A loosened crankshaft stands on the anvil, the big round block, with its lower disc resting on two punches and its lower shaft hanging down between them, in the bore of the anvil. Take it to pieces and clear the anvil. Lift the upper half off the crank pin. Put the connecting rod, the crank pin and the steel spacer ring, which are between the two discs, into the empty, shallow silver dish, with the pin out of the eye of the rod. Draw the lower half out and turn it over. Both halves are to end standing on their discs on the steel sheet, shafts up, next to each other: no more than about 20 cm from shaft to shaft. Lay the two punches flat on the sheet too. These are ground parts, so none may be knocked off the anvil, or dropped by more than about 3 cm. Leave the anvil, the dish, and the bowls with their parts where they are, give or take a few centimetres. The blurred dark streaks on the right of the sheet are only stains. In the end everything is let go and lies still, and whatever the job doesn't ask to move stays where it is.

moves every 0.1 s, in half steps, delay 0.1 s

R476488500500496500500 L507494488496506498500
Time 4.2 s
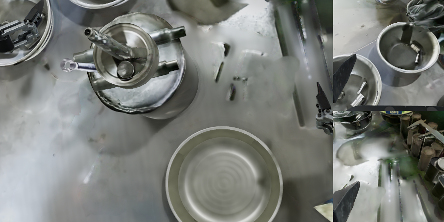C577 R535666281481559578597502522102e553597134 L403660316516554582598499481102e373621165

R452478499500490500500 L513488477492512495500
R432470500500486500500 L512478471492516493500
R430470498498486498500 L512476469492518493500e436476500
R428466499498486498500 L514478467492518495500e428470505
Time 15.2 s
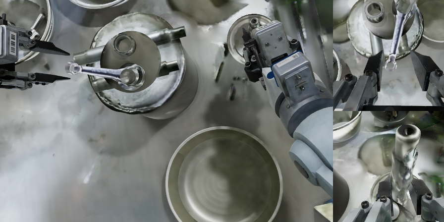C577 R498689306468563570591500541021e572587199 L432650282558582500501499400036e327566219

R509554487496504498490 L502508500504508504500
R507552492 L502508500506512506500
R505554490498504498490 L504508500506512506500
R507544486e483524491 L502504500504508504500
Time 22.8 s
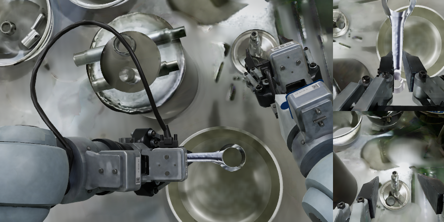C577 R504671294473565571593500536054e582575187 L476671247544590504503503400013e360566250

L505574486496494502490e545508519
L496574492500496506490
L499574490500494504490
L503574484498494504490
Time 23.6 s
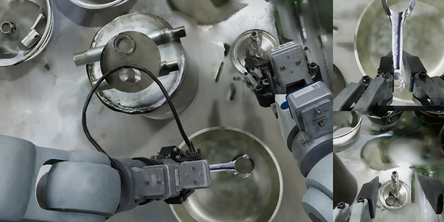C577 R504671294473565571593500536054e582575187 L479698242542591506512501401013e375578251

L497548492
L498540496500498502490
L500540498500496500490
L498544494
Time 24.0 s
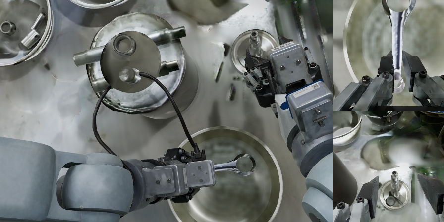C577 R504671294473565571593500536054e582575187 L480708241540591506515500401013e378583249

L498532496500498502490
L498526498
L500524496498498502490
L498522498
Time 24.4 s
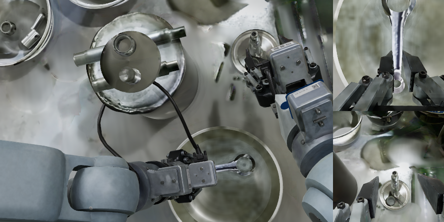C577 R504671294473565571593500536054e582575187 L479714241540592507517500401013e380587247

L498518498
L500518498
L500518496500498502490
L498516496
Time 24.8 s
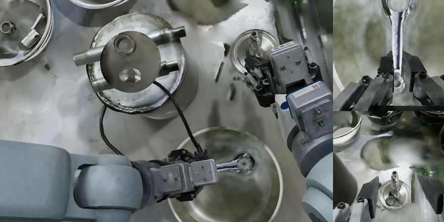C577 R504671294473565571593500536054e582575187 L479717241539592507518499402013e382588246

L500510496500500500522
L500508500500500500522
L500506498500500500518
L500504496500500500506
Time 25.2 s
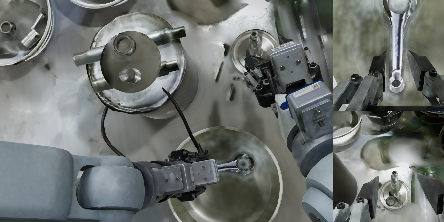C577 R504671294473565571593500536054e582575187 L479719241539592507519500402030e382589245

L500504496
L498504498
L498502498
hold
L498474498
L498446500
L497412512
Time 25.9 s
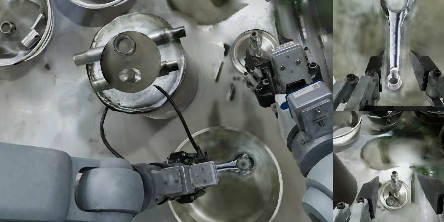C577 R504671294473565571593500536054e582575187 L479716240538592507519499402034e381588246

L493396522502502496500
L490386531501502492500
L486386531501500492500
L486386533501500492510
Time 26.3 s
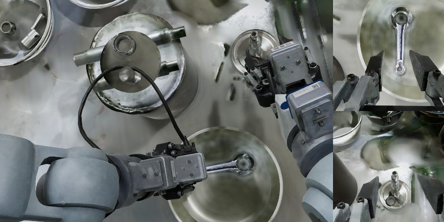C577 R504671294473565571593500536054e582575187 L476696244541591507518499402034e371577250

L488384529501500490510
L486384533503500492507e453410513
L484386531503500492500e459404511
L482386533503502492500
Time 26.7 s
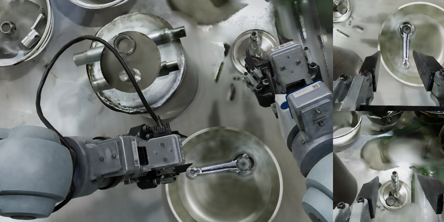C577 R504671294473565571593500536054e582575187 L473674251546588508519499402043e360562252

L476390536501502492500
L469400544501500492500
L457412555504500494500e448412475
L451440555504500496500e458422477
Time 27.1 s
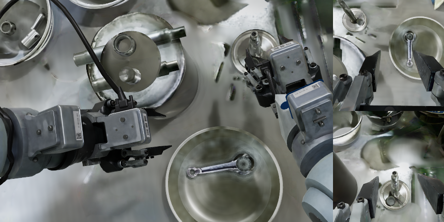C577 R504671294473565571593500536054e582575187 L468654258551586508518499402043e350546249

L449462551504500496500
L445482548
L447490549502498496500
L466494534
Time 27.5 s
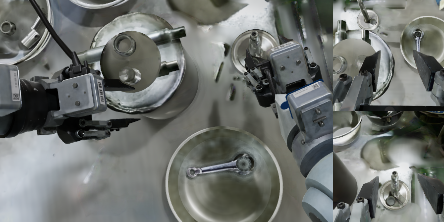C577 R504671294473565571593500536054e582575187 L458646267554584509517499401043e343536244

L468500528e489482491
L472498526e492482493
L468500532502498498500
L476500526
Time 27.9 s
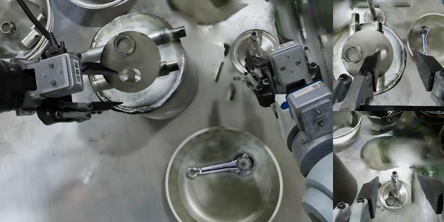C577 R504671294473565571593500536054e582575187 L453646273555583509517500402043e340533241

L485508517
L495510514
L499514510
L501514508
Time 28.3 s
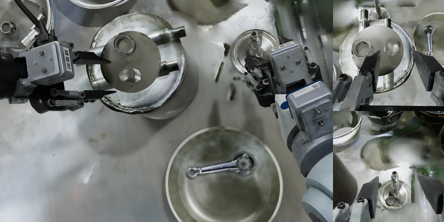C577 R504671294473565571593500536054e582575187 L450647276556582510518500402043e339533241

L501514508500500498500
L501514508
L498512504
L500504502
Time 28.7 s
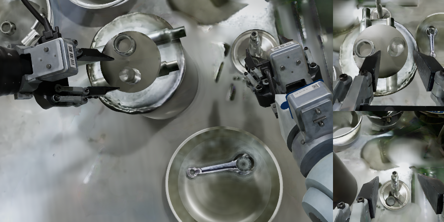C577 R504671294473565571593500536054e582575187 L451649278557582511518500402043e340535242

hold
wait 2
L506512500
L512522501
L516528501
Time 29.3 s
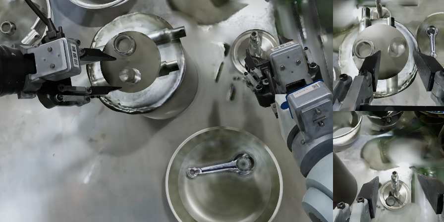C577 R504671294473565571593500536054e582575187 L452651278557582510518500402043e341536243

L516530503
L514524503
L510518501
L506510504
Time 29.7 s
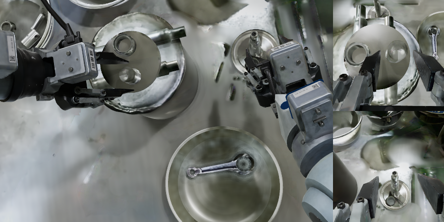C577 R504671294473565571593500536054e582575187 L454657278557582510518500402043e344539245

L504506502
hold
hold
L502498502500500500460
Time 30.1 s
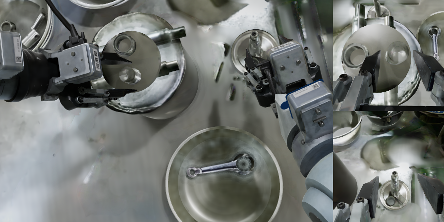C577 R504671294473565571593500536054e582575187 L455658278556582510518500402043e345540246

L502498502500500500460
L500500502500500500468
L500500498500500500477
L500500498500500500477
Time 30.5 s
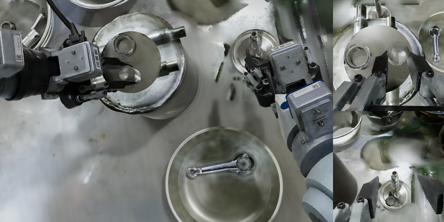C577 R504671294473565571593500536054e582575187 L455658279556582510518500402024e345540246

L500500498500500500477
L500490500
L500480500
L500472500
L500472500e485496489
L502472500e485496487
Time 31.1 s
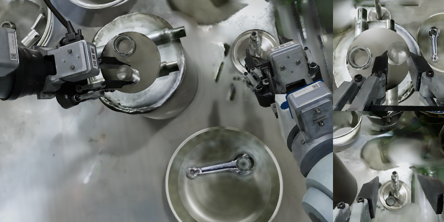C577 R504671294473565571593500536054e582575187 L455654278556582510518500402024e344538245

L502472502
L502480502
L500490504
L500496502
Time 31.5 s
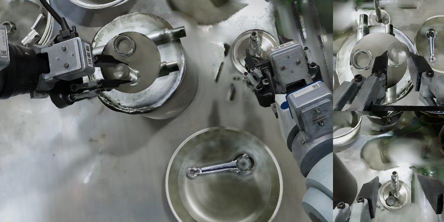C577 R504671294473565571593500536054e582575187 L455651278556582510518500402024e343537244

hold
L498498504
L498498504
L500498504
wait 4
L517500481
L536500460
L552500439
L554502434
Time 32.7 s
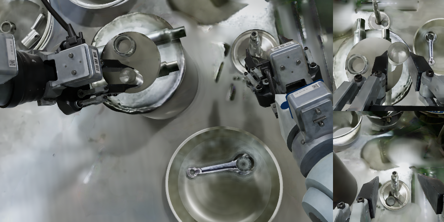C577 R504671294473565571593500536054e582575187 L459650275556582512519501402023e344539245

L552508437
L550514435
L548524437
L544532439
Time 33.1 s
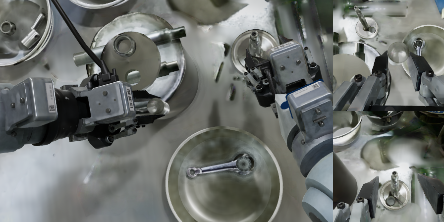C577 R504671294473565571593500536054e582575187 L469652264556582512519501402023e349543249

L538542443
L537548446
L531556452
L525560456
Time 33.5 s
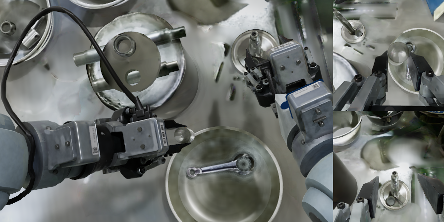C577 R504671294473565571593500536054e582575187 L477660255557582511519501402023e356552252

L521564459
L523564458
L523564458
L524564460
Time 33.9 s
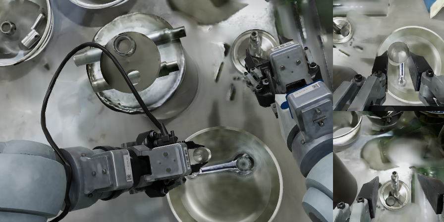C577 R504671294473565571593500536054e582575187 L482672248557582511519500402023e363562253

L522564461
L522564461
L523564458
L523562458e527564476
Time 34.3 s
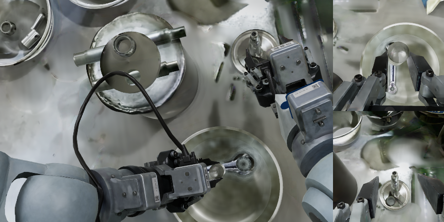C577 R504671294473565571593500536054e582575187 L487683241557582511519500402023e370573252

L522562461e522566473
L524562460
L526562462
L524562462
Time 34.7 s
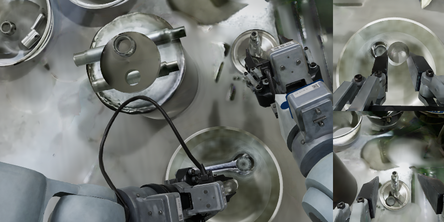C577 R504671294473565571593500536054e582575187 L492695234557582511518500402023e376584247

L510542475e508542471
L507536484e500538470
L507538488
L507542486
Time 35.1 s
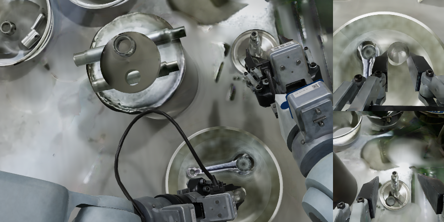C577 R504671294473565571593500536054e582575187 L494704230556582511518500402023e379592243

L507530486
L501524490e499524478
L501522492e492524476
L500522494
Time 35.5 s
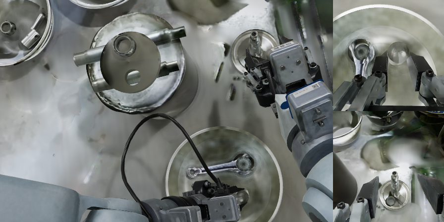C577 R504671294473565571593500536054e582575187 L496710229557582511518500402023e381596240

L500518496
L502516496
L503514492
L501514492e495518480
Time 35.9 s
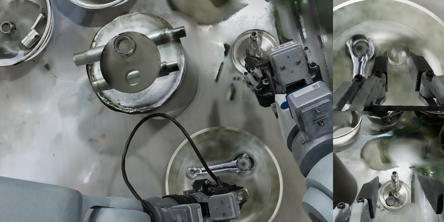C577 R504671294473565571593500536054e582575187 L495713229556582511519500402023e381598237

L501510492500502500519e491518479
L501508492498498498519
L500504496498500500517
L496504494498500502506
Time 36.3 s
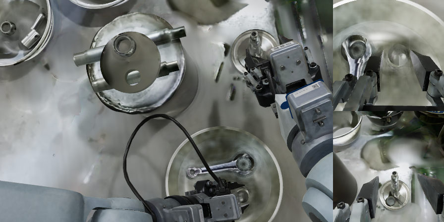C577 R504671294473565571593500536054e582575187 L496714228557581511518500402038e380601235

L498502496
hold
L500502496
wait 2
L500472498
L498444500
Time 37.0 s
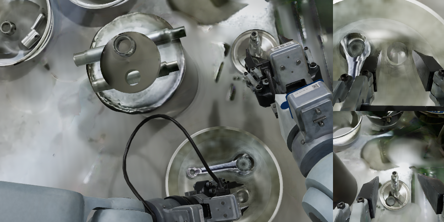C577 R504671294473565571593500536054e582575187 L495714228556582510519499402041e379600235

L491416521
L480404537e443456520
L471400552e435446520
L471398554
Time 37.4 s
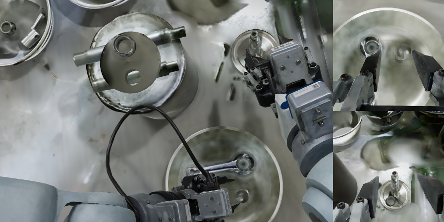C577 R504671294473565571593500536054e582575187 L491699232555583510519499402041e371593238

L469398556502502496512
L467398556502502498512
L466400556502500498509
L469398556
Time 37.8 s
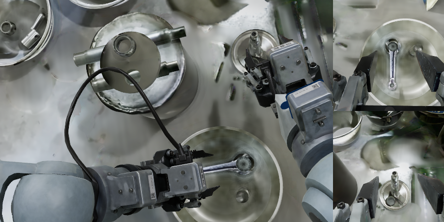C577 R504671294473565571593500536054e582575187 L484680243556582510518499402052e359580242

L466402556e459410521
L466400558e463402520
L458412565
L452426565
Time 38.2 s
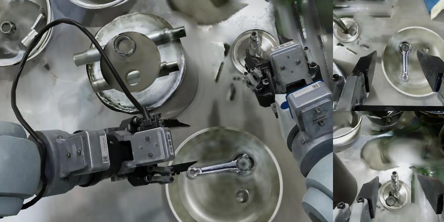C577 R504671294473565571593500536054e582575187 L476661254557581510518499402053e350563245

L456448561
L460460557e480436499
L458476557e486440501
L452484561
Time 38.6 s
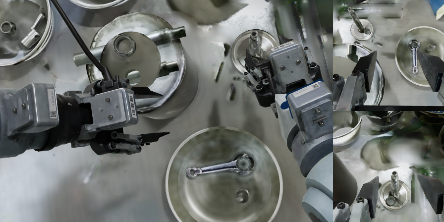C577 R504671294473565571593500536054e582575187 L468651264558581509518499402053e343551243

L450492561
L452496561
L450500561
L452500557
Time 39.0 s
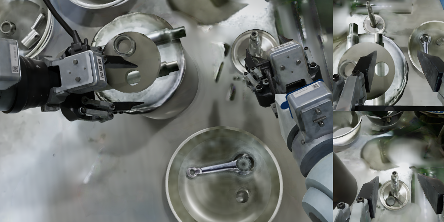C577 R504671294473565571593500536054e582575187 L459649275558581509517499402053e340545242

L468500540e498478500
L474500534e502480502
L474502530
L474502532
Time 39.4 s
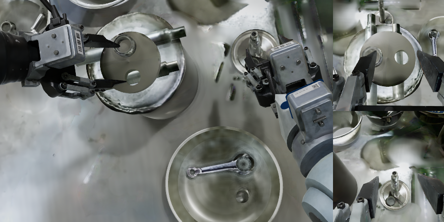C577 R504671294473565571593500536054e582575187 L453649282558581510518499402053e339542241

L478500527
L487498517
L491504517
L493508514
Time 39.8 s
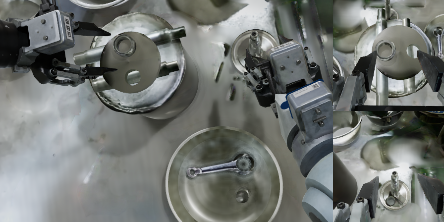C577 R504671294473565571593500536054e582575187 L449649286557581510518500402053e339541241

L495510514
L499512510
L497512512
L495512512
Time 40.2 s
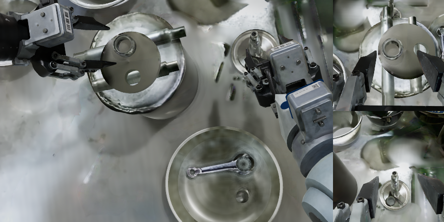C577 R504671294473565571593500536054e582575187 L449651289557581511518500402053e339541241

L497508508
L500504502
hold
hold
